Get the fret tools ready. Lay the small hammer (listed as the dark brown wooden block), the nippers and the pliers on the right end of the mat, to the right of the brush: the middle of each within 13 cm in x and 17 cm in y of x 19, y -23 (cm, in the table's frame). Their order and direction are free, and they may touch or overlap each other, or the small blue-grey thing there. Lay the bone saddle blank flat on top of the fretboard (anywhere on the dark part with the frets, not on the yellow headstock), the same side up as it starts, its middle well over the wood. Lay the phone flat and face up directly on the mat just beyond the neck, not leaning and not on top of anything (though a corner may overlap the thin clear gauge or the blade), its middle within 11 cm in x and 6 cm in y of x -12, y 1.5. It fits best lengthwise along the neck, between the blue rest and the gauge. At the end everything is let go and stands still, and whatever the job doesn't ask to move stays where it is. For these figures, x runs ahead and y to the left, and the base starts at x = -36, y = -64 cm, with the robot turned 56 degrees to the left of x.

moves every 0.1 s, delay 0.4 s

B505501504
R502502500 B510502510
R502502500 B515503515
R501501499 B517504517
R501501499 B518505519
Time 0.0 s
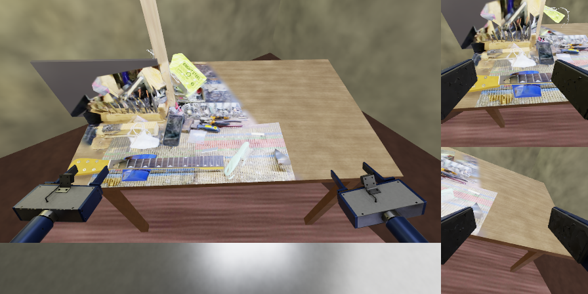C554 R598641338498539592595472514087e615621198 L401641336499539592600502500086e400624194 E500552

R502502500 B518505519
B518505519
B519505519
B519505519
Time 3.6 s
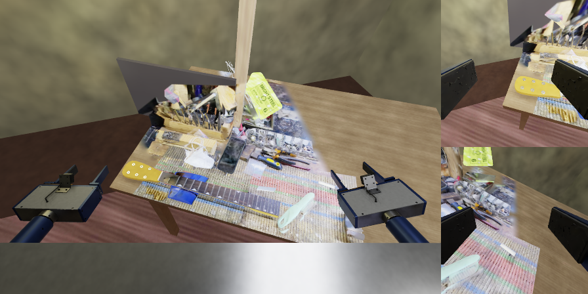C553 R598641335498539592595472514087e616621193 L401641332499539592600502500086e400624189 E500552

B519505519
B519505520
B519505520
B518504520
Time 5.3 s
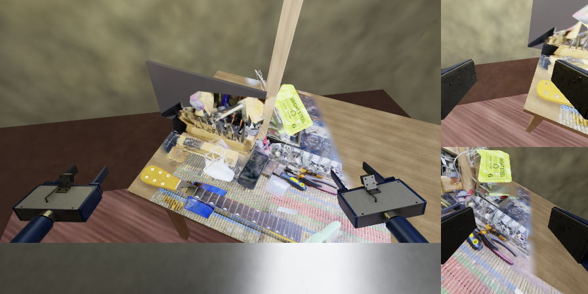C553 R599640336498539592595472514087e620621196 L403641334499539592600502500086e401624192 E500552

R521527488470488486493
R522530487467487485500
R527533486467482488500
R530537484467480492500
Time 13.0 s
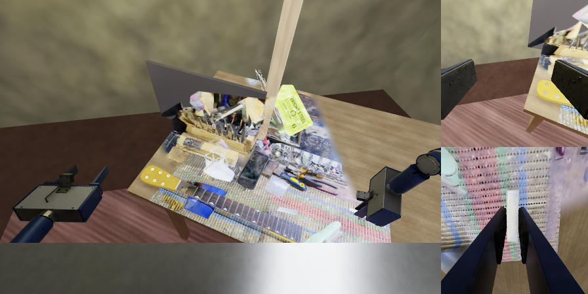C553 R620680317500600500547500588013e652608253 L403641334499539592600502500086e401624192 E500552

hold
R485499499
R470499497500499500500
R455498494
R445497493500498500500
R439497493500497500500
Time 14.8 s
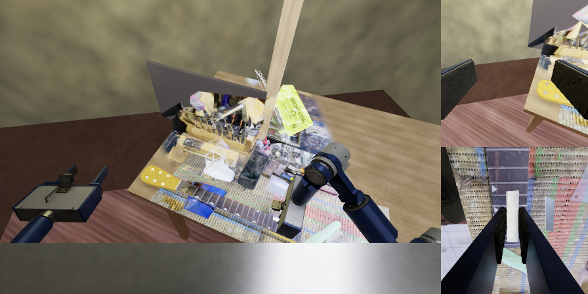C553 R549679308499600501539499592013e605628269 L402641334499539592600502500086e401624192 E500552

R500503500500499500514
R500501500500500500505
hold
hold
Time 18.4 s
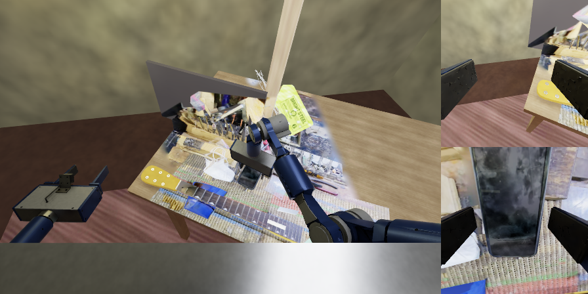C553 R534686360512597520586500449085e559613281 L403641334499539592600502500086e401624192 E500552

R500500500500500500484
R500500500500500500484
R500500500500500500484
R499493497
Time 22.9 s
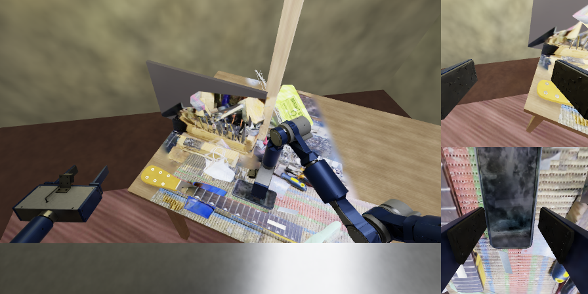C553 R540681340500600500542500591048e584618286 L403641334499539592600502500086e401624192 E500552

R529497528500509500500
R523498522500507500500
R511499512501503500500
R503499503
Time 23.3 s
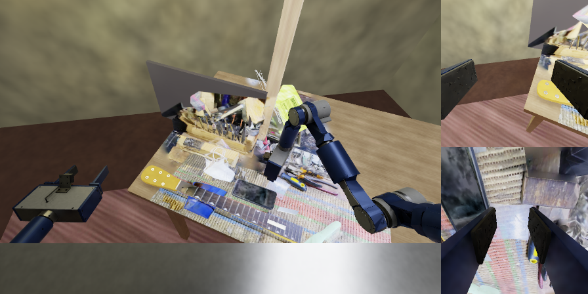C553 R555679355500600500556500583036e588613292 L403641334499539592600502500086e401624192 E500552

hold
hold
hold
R498509499
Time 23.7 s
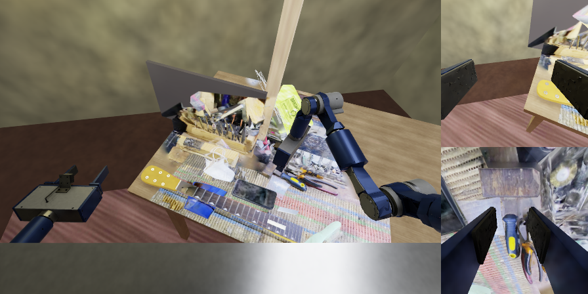C553 R561678362501600501561499579036e590610296 L403641334499539592600502500086e401624192 E500552

R496517498
R498521499
R500522500
R500517499
R500512500
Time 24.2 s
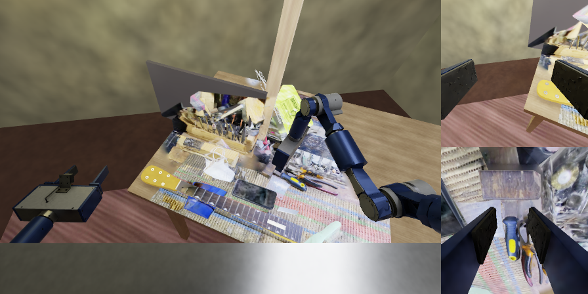C553 R560681362500600501561499579036e589610295 L403641334499539592600502500086e401624192 E500552

R500510500
R500508500
R500504500500500500464
R500500500500500500464
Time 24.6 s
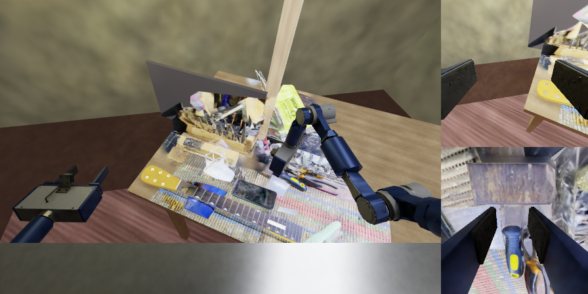C553 R560689362501600501561499579036e588611294 L403641334499539592600502500086e401624192 E500552

R500500500500500500480
R500500500500500500479
R500500500500500500479
R499493497
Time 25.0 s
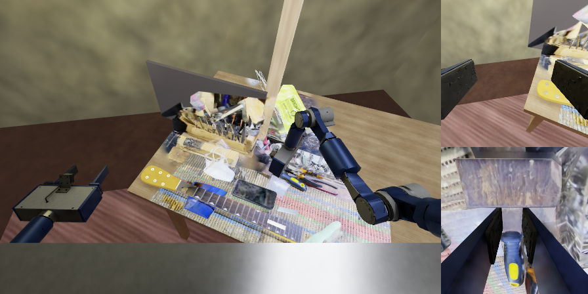C553 R560691362501600501561499579021e588611294 L403641334499539592600502500086e401624192 E500552

R497485495
R500480494
R503476495
R504479495
R504481496
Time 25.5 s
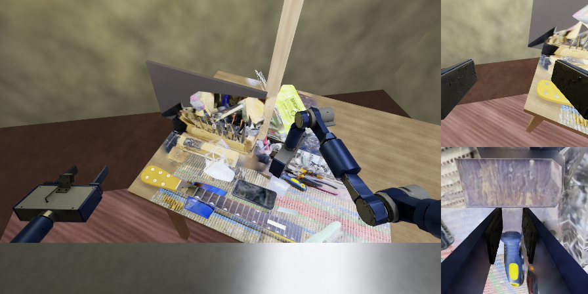C553 R560689359501600500561500580021e589612294 L403641334499539592600502500086e401624192 E500552

R503490498
R501498499
hold
hold
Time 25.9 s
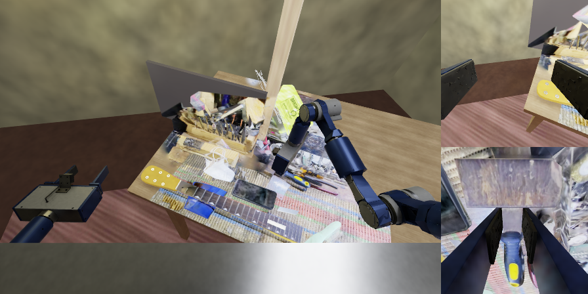C553 R561679357501600500561499580021e590613293 L403641334499539592600502500086e401624192 E500552

R510499490500507500490
R519499479500513500490
R529499468500519500490
R536500460499523500490
R540500457500525500490
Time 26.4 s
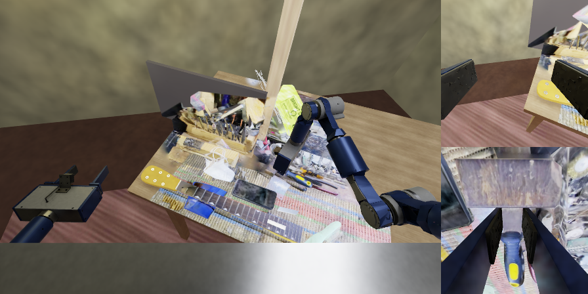C553 R562678356500600501564499577021e593615290 L403641334499539592600502500086e401624192 E500552

R541501453500527500490
R543501452500526500490
R542501452499526500490
R542500453499527499490
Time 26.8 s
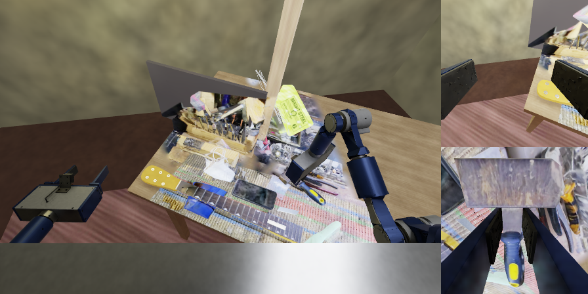C553 R577677341500600501586499551021e601624277 L403641334499539592600502500086e401624192 E500552

R542501453499527499490
R541500453500527500490
R541499453500527500490
R537502457499524500490
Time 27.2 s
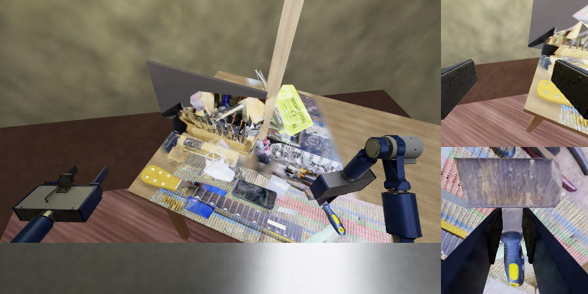C553 R596677321500600500599500512021e608632258 L403641334499539592600502500086e401624192 E500552

R533504463500522500490
R520514476500514500490
R510525487499505500490
R504525495
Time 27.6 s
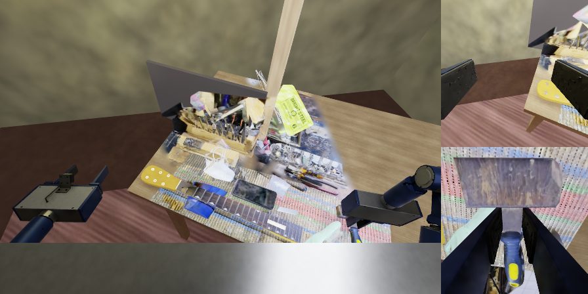C553 R614677301500600500596500472021e610635241 L403641334499539592600502500086e401624192 E500552

R501522498
R500516499
R500511499
R500506499500500500515
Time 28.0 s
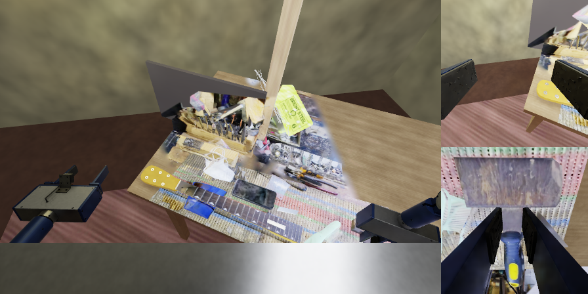C553 R620685295500600500591500459021e608636231 L403641334499539592600502500086e401624192 E500552

R500502500500500500515
R500501500500500500508
hold
hold
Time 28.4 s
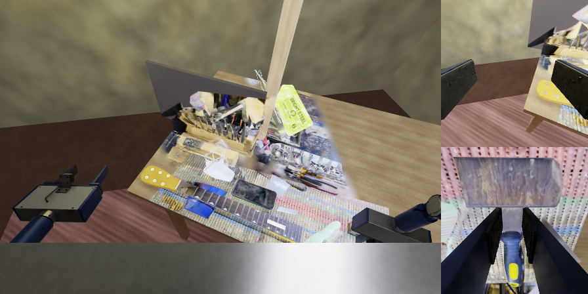C553 R620690295500600500591500459028e607636228 L403641334499539592600502500086e401624192 E500552

hold
R500488500
R500476500
R497471505500498500491
R495470510500495500491
R485482526501484500500
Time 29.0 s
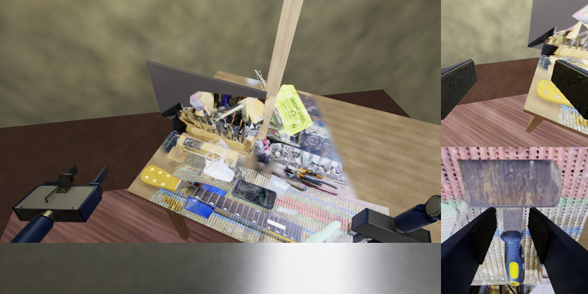C553 R620689294500600499591500459036e608636230 L403641334499539592600502500086e401624192 E500552

R476494540501474500500
R472498546500470499500
R471499549500468499500
R469499550500468500500
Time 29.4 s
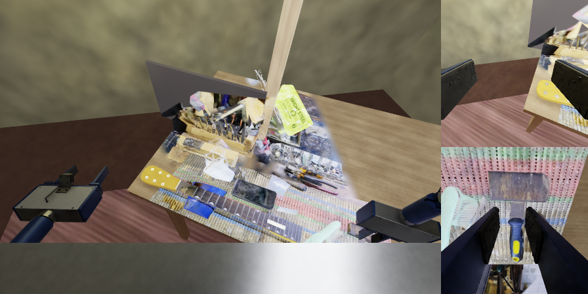C553 R616678300500600500596500471029e611635239 L403641334499539592600502500086e401624192 E500552

R470498550500469500500
R470498550501469500500
R470499551501468500500
R470499550500468500500
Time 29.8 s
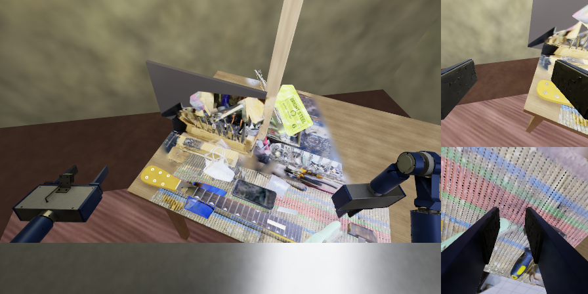C553 R602678320500600500598500519028e614631257 L403641334499539592600502500086e401624192 E500552

R470498550500469500500
R471498547500471500500
R472498545500472500500
R477498537501478500500
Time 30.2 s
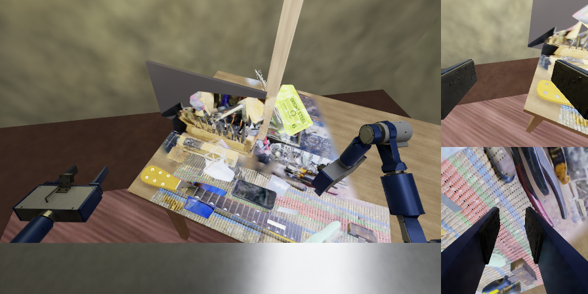C553 R589678341501600500577500564028e611622277 L403641334499539592600502500086e401624192 E500552

R482498529501483500500
R490499515500491500500
R497498504
hold
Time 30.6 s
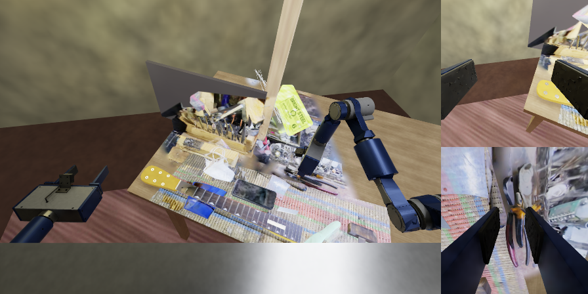C553 R578678360501600501545499589028e604612292 L402641334499539592600502500086e401624192 E500552

hold
hold
R500511501500502500500
R499521502500504500500
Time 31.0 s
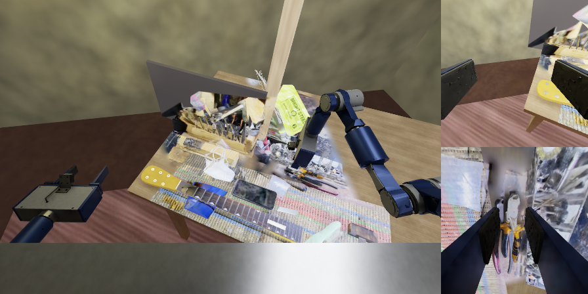C553 R575677364501600501537499593028e601608297 L403641334499539592600502500086e401624192 E500552

R499521501
R499517501
R500512500
R500509500
R500505500500500500472
R500501500500500500472
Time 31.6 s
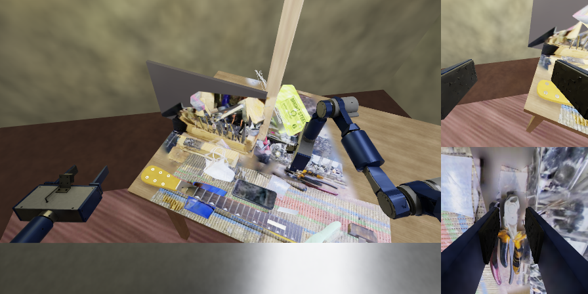C553 R575685365501600501541499591028e599609296 L403641334499539592600502500086e401624192 E500552

R500500500500500500480
R500500500500500500480
R500500500500500500480
R500492500
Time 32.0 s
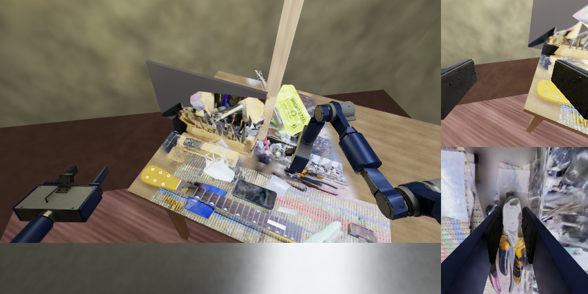C553 R575688364501600501541499591021e599609296 L403641334499539592600502500086e401624192 E500552

R500483500
R501480499
R502479499
R505481497
R507482494
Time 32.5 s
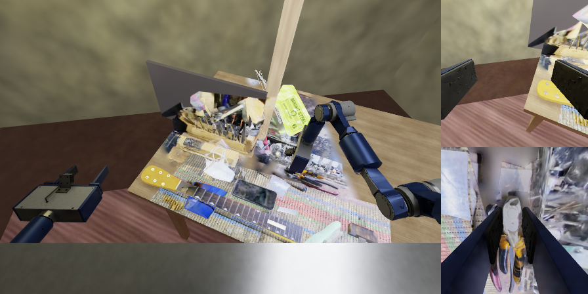C553 R575685363501600500541500591021e599609296 L403641334499539592600502500086e401624192 E500552

R505490496
R502498499
R500500500
hold
